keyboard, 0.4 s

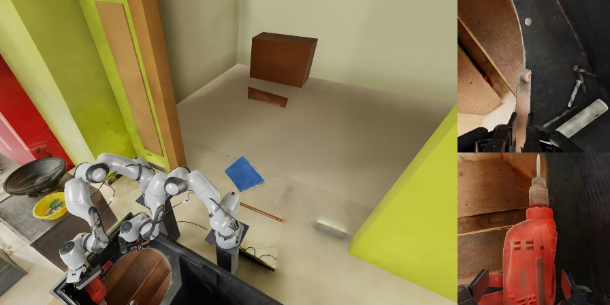R -805 1433 443, 7 98 -19, -61 -10 -78, 89. L -617 1469 702, -9 98 18, -44 -20 88, 17. Camera 1507, 0 66 75, 100 0 0

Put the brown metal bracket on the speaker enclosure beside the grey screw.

L> a1 x16
